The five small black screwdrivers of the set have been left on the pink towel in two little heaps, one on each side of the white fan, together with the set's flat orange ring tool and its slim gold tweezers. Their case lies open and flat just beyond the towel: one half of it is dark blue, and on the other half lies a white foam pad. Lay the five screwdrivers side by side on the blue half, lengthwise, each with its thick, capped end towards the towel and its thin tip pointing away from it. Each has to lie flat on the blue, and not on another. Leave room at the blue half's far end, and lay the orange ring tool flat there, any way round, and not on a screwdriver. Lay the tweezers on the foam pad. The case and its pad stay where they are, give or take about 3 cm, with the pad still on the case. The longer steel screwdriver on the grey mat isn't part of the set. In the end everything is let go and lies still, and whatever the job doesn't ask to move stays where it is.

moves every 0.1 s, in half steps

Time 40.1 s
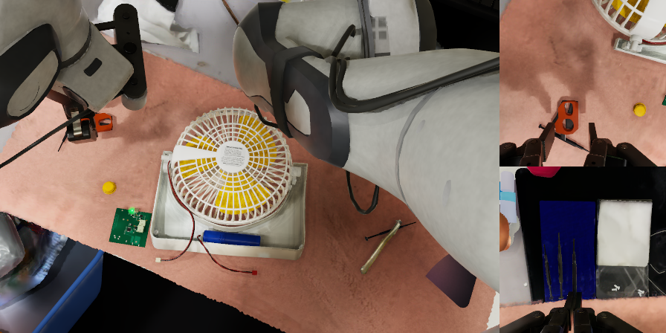C569 R531707354503600499589497455005e546579252 L453708344500600498517498401042e426552276

R488542516503500506495 L510522523504512499500
R488536516503500506495 L510516525504510499500
R488532516501500506495 L508512525504508499500
R488530514501500506495 L509508527504508499500
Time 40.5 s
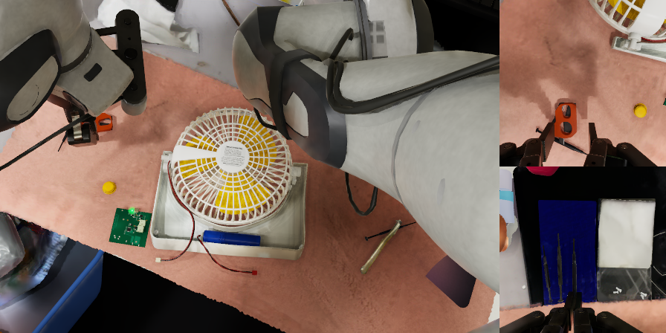C569 R531709354503600499589497455005e546580253 L453710343500600498515498401042e425553277

R488530514501500506495 L509508527504508499500
R492528511 L509508527504506501500
R495520509 L508508525
R497510507 L507508519
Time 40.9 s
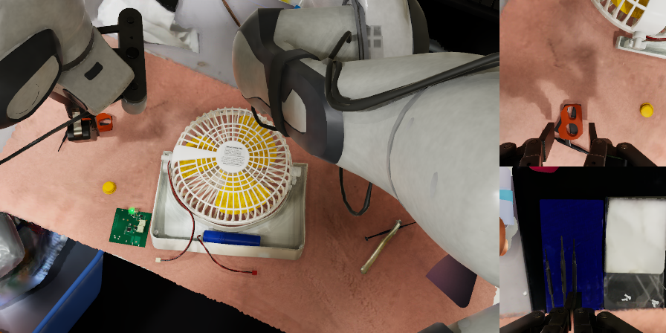C569 R530713355501600499589499455005e546583254 L453710346499600500511500401042e425553278

L508506513
R498494500 L503504506
R500492498
R501494496 L498498498
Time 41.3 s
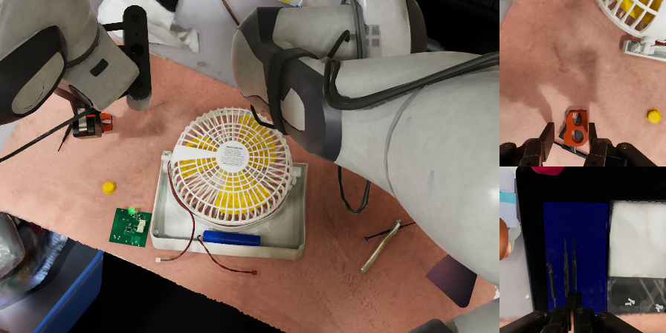C569 R530713356500600500589499455005e546584255 L454712347500600500512500401042e425555280

R501496494 L498496498
R501496494 L498494498
R501496494 L498494498
R501496494 L498494498
R501496494 L498494498
R501496494 L498494498
R501496494 L498494498
R501496494 L500494498
R501496494 L499494496
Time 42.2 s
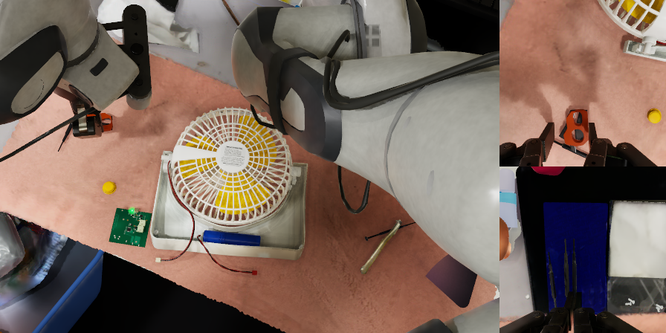C569 R530713356500600500589499455005e546584255 L454711347500600500512500401042e425555280

R501496494 L499496496
R501496492 L499498494
R503498491 L499500494
R503498493 L499500492
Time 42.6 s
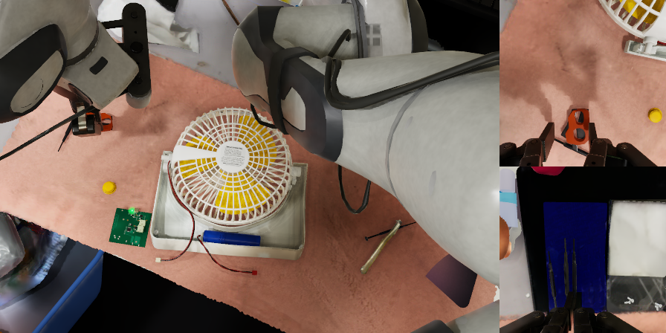C569 R530712356500600500589499455005e546583255 L454711347499600500512500401042e425554280

R501500494 L499500492
L499500494
hold
hold
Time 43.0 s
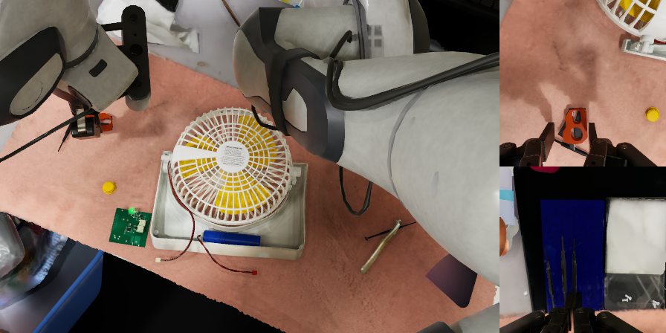C569 R530712355500600499589499455005e546583254 L454711347499600500512500401042e426554280

hold
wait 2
R500500502502500500514 L502506500
R500500502502500500506 L504512499
R500500502502500500506 L504512499
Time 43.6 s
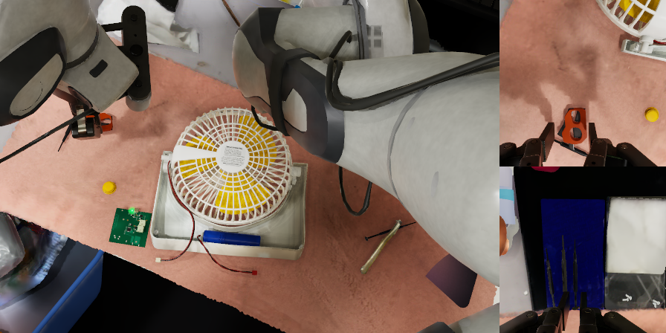C569 R530712355500600499589499455013e546583254 L454711346499600500513500401042e426554280

R500500502502500500494 L504518501
L504524501500498498500
L502528502
L503534504
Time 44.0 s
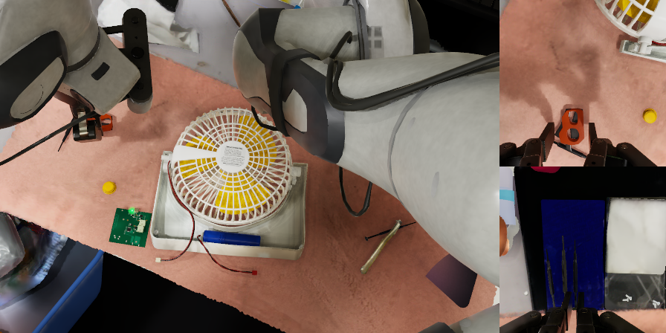C569 R530712355500600500589500455010e546583254 L454712346499600500514500401042e426554280

L503532506
L505530505
L505526507
L506522509
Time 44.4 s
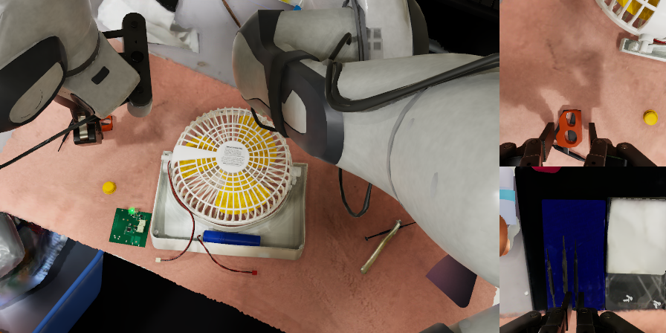C569 R530712355500600500589500455010e546583254 L454713345499600499514500401042e426555281

L506520509
L504518510
L504518510
L504514510
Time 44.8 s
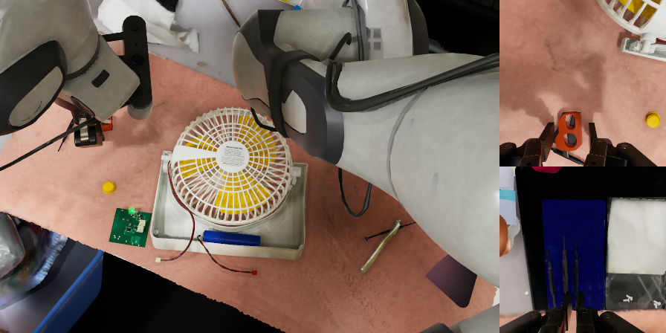C569 R530712355500600500589500455010e546583254 L454715345500600500514500401042e426556282

L504508510
L504502510
R500500500 L500500500
L500500500
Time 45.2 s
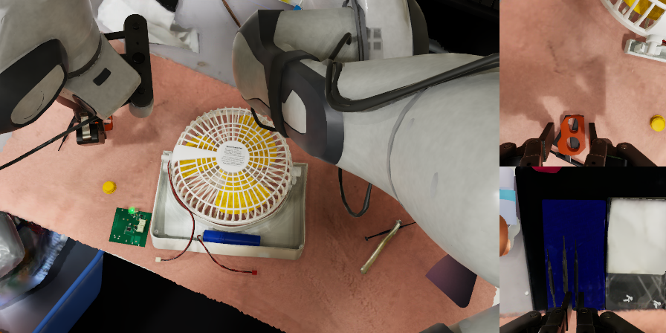C569 R530712355500600500589500455010e546582254 L455715346500600500513500401042e425557283

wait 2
R500494500
R500488500 L500498498
R500482500 L500496498
R502482500 L500496498
R502486498 L500496498
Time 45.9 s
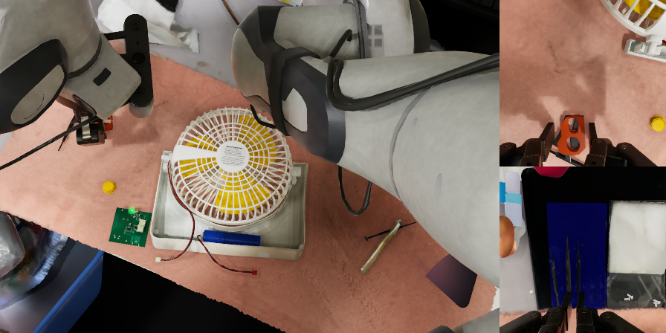C569 R529710356500600501589501455010e546582254 L455715346500600500513500401042e425557283

R503490495 L500496498
R503496493 L500496498
R505498493 L500496498
R505498493 L500496498
R503498495 L500496498
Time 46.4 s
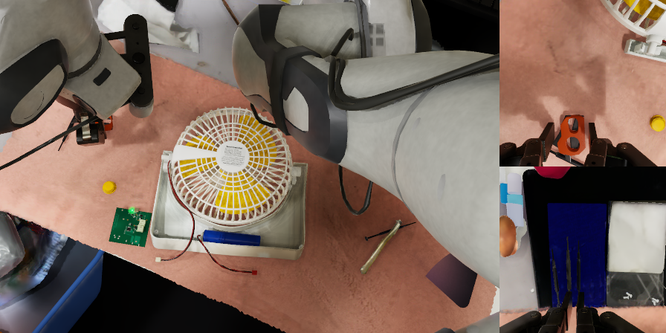C569 R530710356500600501589501455010e547581253 L455715346500600500513500401042e425557283

R503498495 L500496498
R502498498 L500496498
L500496498
L500496498
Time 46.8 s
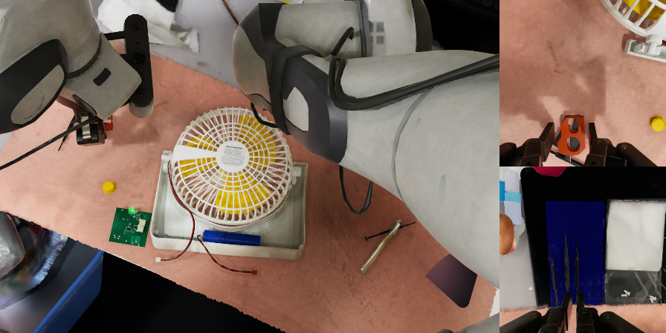C569 R530709355500600500589500455010e546581253 L455715346500600500513500401042e425557283

L500496498
L498496498
L498496498
L496496501
L496496501
L496496501
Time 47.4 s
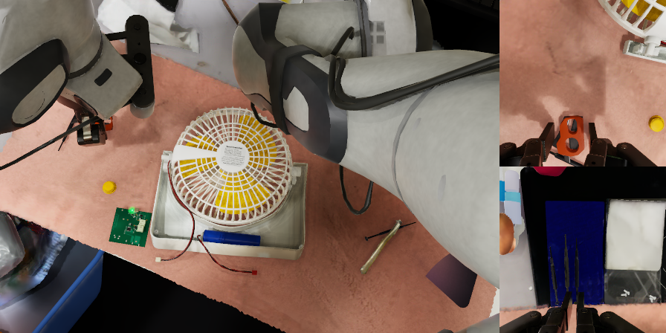C569 R530709355500600500589500455010e546581253 L455715346500600500513500401042e426556283

L498496500
hold
hold
hold
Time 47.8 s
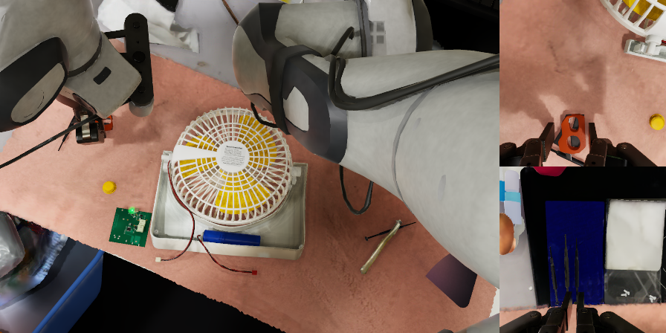C569 R530709355500600500589500455010e546581253 L454715346500600500513500401042e426556283

hold
hold
L500500498500500500460
L500500498500500500460
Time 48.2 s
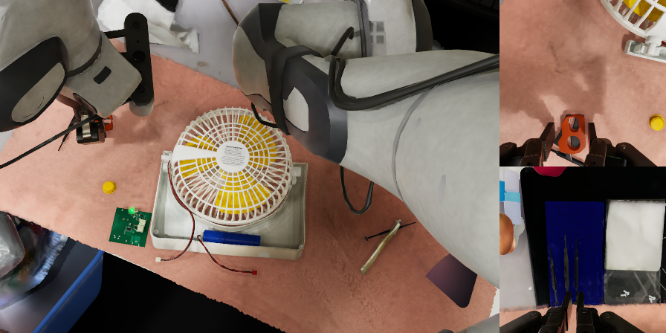C569 R530709355500600500589500455010e546581253 L455715346500600500514500401034e426556283

L500500498500500500460
L500500498500500500474
L500502498500500500474
L500502498500500500474
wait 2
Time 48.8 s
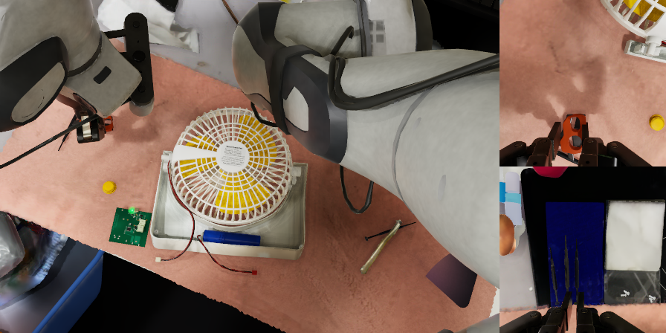C569 R530709355500600500589500455010e546581253 L455715346500600500514500401027e425556282

R500476500500502500518 L500474498
R502450498500504500518 L500446498
R513428467500506500516 L518408509500510500490
R521412434500508500500 L534380519502522502490
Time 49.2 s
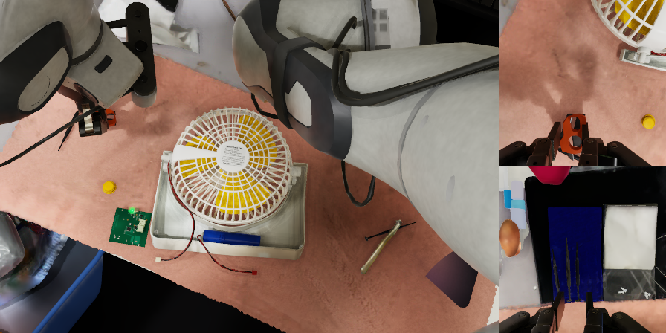C569 R530704356501600500588499453028e547578251 L457709347501600498513498401027e426554279

R529430404500508502500 L554400530502526502490
R533452381498506502500 L569432539505526503490
R536474372500506502500 L581466547502524502490
R528490402 L565494540500518498490
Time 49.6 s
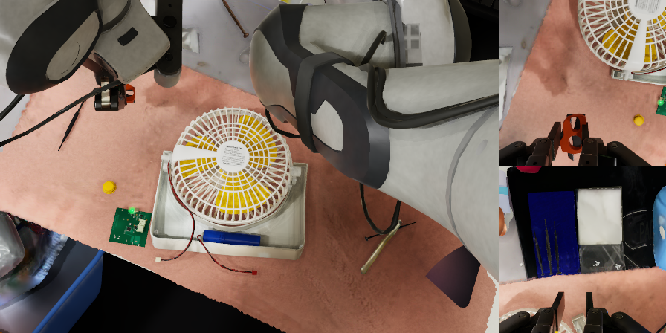C569 R535697344501600499587499450028e550568244 L466696350499600501502501400027e429550271

R527496406 L570508545498518498490
R527496406502504502500 L577514550498520498490
R530496400 L591518558498522498490
R523492419 L576518552500518498490
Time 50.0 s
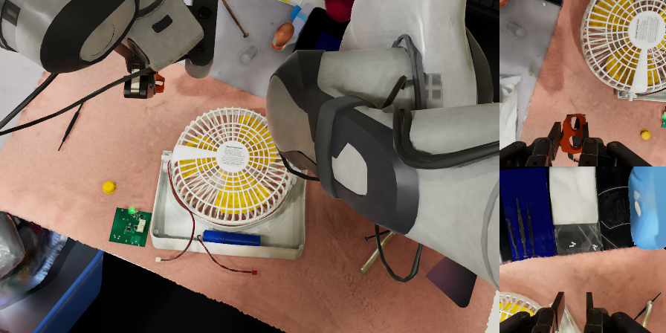C569 R538698333501600498586498448028e552562238 L476695353500600500494500400027e431552275

R524488415504504501500 L579518552500518498490
R526486411506504501500 L582518553500520500490
R528488400506506501500 L590516556500522502490
R523488415506504501500 L575516550500516502490
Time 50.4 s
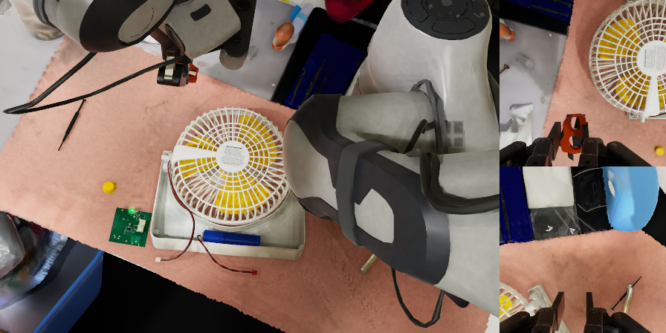C569 R542698323501600498584498446028e554557232 L486695358501600500485500401027e432555281

R522488413505504503500 L579516550500516500490
R524488411505504503500 L581518551500516500490
R529490404505504503500 L590520554500520502490
R523490421506504501500 L575520548500516502490
